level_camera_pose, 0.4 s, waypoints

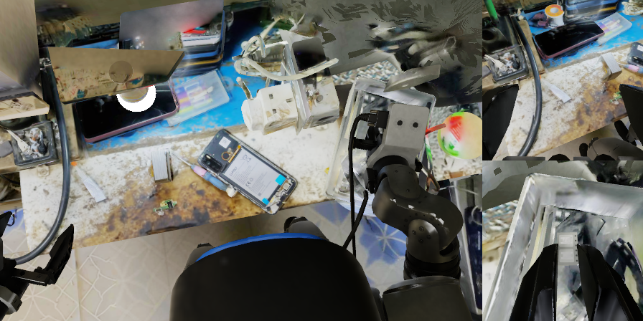R 218 623 168, 10 65 76, 99 0 -13, 14. L -262 526 11, 18 56 81, 98 -4 -19, 82. Camera 707, 0 98 18, 100 0 0
R555656292510565576599500487014 L434631253518556581598496481082

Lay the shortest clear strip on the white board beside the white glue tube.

R549652288479561577597500526000
